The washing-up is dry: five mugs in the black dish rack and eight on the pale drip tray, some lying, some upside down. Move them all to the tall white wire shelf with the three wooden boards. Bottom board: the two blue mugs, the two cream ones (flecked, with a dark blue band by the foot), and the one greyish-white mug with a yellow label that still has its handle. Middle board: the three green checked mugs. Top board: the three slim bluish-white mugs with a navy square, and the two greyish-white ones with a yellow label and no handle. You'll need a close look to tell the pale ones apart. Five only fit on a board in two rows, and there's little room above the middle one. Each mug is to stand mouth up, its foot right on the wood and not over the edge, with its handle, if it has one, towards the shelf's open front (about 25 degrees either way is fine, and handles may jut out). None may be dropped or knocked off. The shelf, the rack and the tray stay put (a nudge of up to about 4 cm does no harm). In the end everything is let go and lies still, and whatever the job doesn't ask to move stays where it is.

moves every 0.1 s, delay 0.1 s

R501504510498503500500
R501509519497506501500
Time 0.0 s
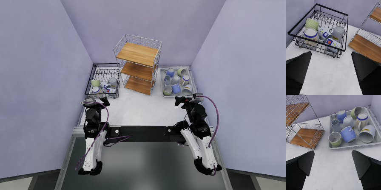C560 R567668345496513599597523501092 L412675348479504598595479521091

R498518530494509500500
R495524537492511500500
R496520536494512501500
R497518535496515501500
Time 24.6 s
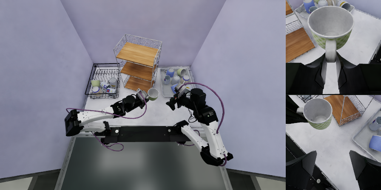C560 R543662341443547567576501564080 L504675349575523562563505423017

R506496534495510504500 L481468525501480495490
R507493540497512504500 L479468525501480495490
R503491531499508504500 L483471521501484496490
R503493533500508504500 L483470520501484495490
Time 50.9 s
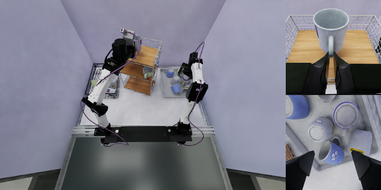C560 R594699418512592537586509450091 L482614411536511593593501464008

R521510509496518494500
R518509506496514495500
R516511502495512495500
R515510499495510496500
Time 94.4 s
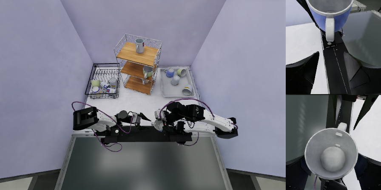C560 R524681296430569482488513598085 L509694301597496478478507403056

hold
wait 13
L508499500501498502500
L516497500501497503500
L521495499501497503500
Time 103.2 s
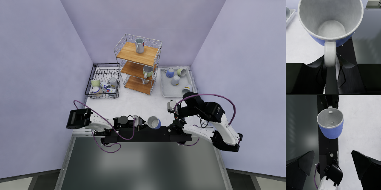C560 R536662304424565502505502600091 L508698303600506504504503400015

R502489537504510496500 L487526530495484510490
R502493544504511496500 L486525532495484510490
R500496532502506497500 L488522525496487508490
R500499530502502497500 L489520525496487508490
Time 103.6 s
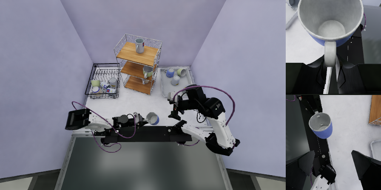C560 R536657319427566520524496597091 L505702312597512519519499402015

R502500531502502498500 L490519526496487508490
R504499540502505498500 L489519530496485508490
R503500532501503498500 L492515526497488507490
R503502532501501499500 L493512525497487506490
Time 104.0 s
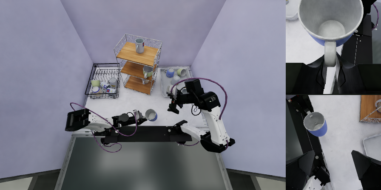C560 R537658330431568526530495595091 L502706318594518529530497405015

R505501534502501500500 L494510526497487505490
R509501542502503500500 L495509530496485505490
R506499533 L496507526497488505490
R507501533502500501500 L496509526497487505490
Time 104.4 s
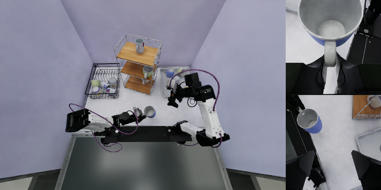C560 R540659341434569529535494593091 L501706325590521539541496409015

R509503534502501501500 L495512526496487506490
R513502539502502501500 L493514529496485507490
R510500531 L494513525496487507490
R509501532502501501500 L493512525497487507490
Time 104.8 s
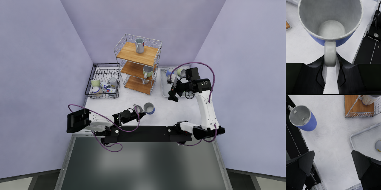C560 R543661351436570531538494592091 L500707330585524546549495413015

R511502533502501501500 L493512525496487507490
R515502539502502502500 L492514529496485507490
R513501532502502502500 L492514525496487507490
R513503532502502502500 L492514525496486507490
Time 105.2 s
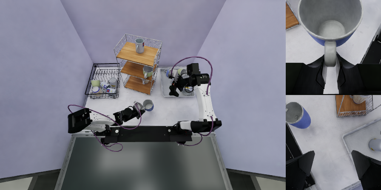C560 R547663362437570534542494591091 L498708337579528554558494419015

R513503531502501502500 L491514525496486507490
R517502538503502502500 L491513529496484507490
R514503532 L491512525497486507490
R515505532501502502500 L490513525497486507490
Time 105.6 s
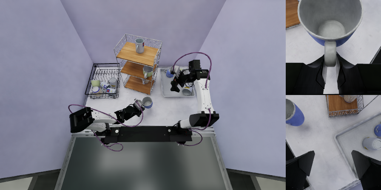C560 R552665372439570537546493589091 L497710343572532562567494426015

R515504532502502502500 L489514525496486507490
R518504538503502502500 L488515529496484508490
R515505530502502502500 L489514524496486507490
R516507530502502502500 L489514523497486507490
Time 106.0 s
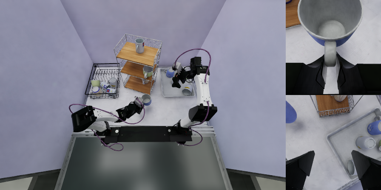C560 R557667382440570540549492587091 L495711349564536568575494434015

R516507531502502502500 L488514523496485508490
R520506538503503502500 L487515528496483508490
R516506531502502502500 L487514524497485508490
R517509531502503502500 L487514522497486507490
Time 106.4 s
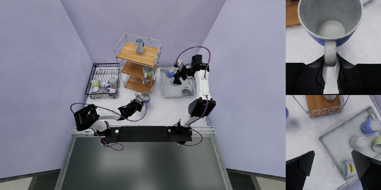C560 R563671394442569544553491584091 L494711356554539575582495443015

R517509530503503502500 L487515521496487508490
R521508537504503503500 L488515523496486508490
R517507530503502503500 L489513520497487508490
R519510531502503503500 L489513517497488507490
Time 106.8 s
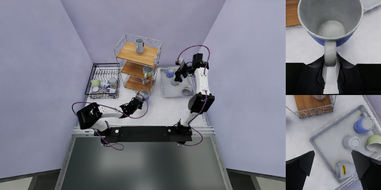C560 R567674402444568547555489583091 L494712360547542578586496450015

R518511530503503503500 L489514516497489508490
R520510536504504503500 L489514518497488508490
R516509529503503503500 L489514515498489508490
R517511530502504503500 L489513513498490507490
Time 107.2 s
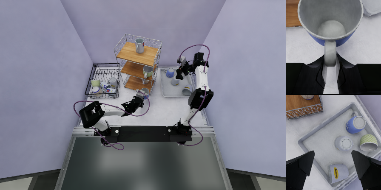C560 R573678412445566551558487580091 L494713364541544580590496456015

R519512530502505503500 L490513511498492507490
R522512536503506503500 L491512512498492507490
R518511528502505503500 L491511511498493506490
R519514528502505504500 L490512508499493506490
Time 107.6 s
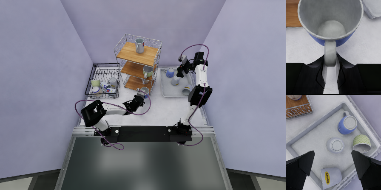C560 R578682421447565555561485578091 L494713366538545581591497459015

R520514529503505504500 L489512506499494506490
R523515536504506503500 L489513505499494506490
R519513528503505503500 L489512505499495506490
R519516528503505503500 L490512505499495506490
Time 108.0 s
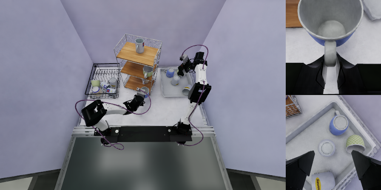C560 R584688432449562559565483574091 L494713367536545581592497461015

R520516528503506503500 L490511504499496506490
R524517534504506503500 L493507503499497504490
R520515527503505503500 L496502502500498502490
R521520526502506503500 L499499501
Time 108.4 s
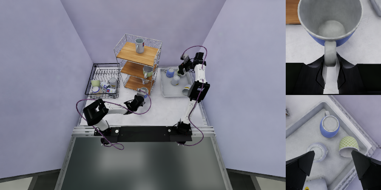C560 R588692439451560563568481571091 L492716367531548582593501464015

R519520524502506503500
R520518528503506503500
R517515522502505502500
R516516518501505502500
